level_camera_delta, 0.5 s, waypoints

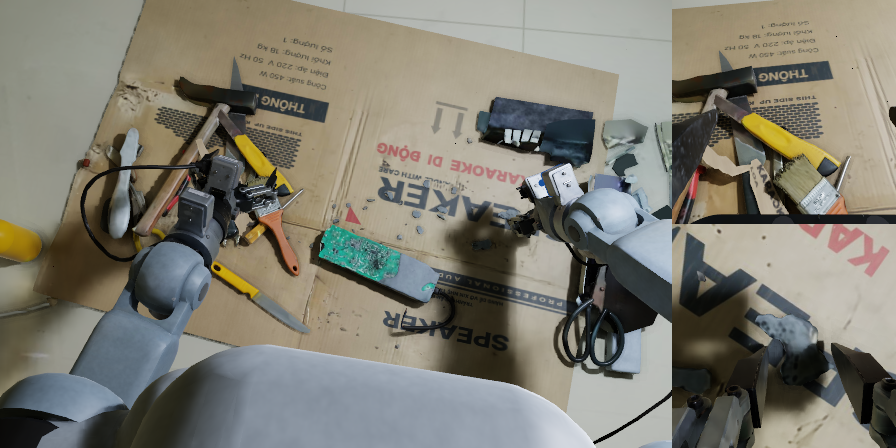R 359 1151 276, -10 96 24, 92 0 40, 43. L -149 975 335, 24 60 77, 95 2 -31, 101. Camera 1176, 0 97 22, 100 0 0

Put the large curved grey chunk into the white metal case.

R501511499500500500457
